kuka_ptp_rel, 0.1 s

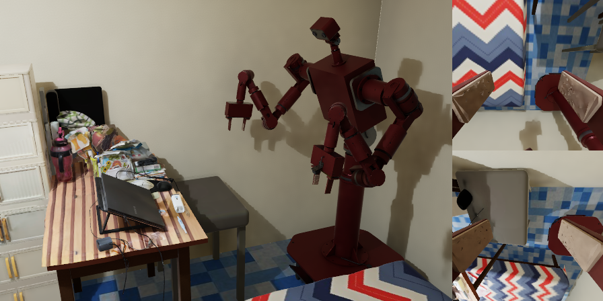R joints 158 -94 -64 -111 -32 140 46, 481 -414 148, 12 -3 -99, -99 0 -12, 74. L joints 21 78 -68 -111 -39 139 -42, 477 408 153, 11 -2 -99, 0 -100 2, 74. Base. Camera 1366 1660 841, -35 -87 -34, -93 37 0

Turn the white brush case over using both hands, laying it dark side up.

SET_base({forward 4.3, left 1.7, turn_left 0.00})
